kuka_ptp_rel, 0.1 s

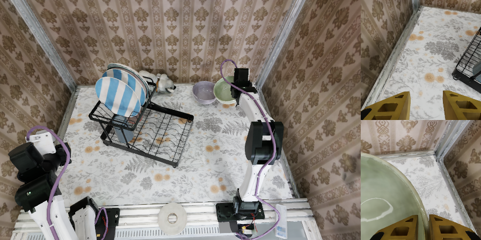R joints -2 112 94 -22 22 -2, 543 -390 188, 68 -41 -60, -32 -91 26, 8. L joints 32 34 54 -54 12 8, 197 385 270, 80 25 -55, 30 -95 0, 30. Camera -136 -34 924, 56 -3 -83, -4 -100 1

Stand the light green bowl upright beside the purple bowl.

R: PTP_REL {A1 -0.90, A2 1.15, A3 1.00, A4 -1.08, A5 -0.11, A6 2.35}
R: GRIP(0.0)
L: GRIP(29.8)
